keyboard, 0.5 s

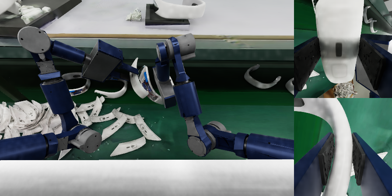R 90 493 375, 16 97 18, 25 13 -96, 20. L -65 357 410, 74 61 27, 65 -76 -7, 48. Base. Head 0 52. Camera 676, 0 78 62, 100 0 0

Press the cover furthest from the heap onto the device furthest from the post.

R> a6 r11 s13 k2 e6 j3 x20 L> d38 f33 w13 x44
